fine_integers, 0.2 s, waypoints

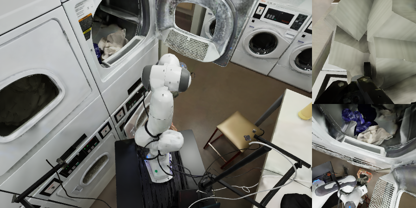R 531 -198 1182, 29 11 -95, -66 74 -11, 50. Camera -351 84 2283, 56 -11 -82, -19 -98 0
53127,-19753,118233,-10304,26315,17,4958

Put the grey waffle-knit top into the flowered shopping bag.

53173,-20108,116709,-10525,26312,-121,1073
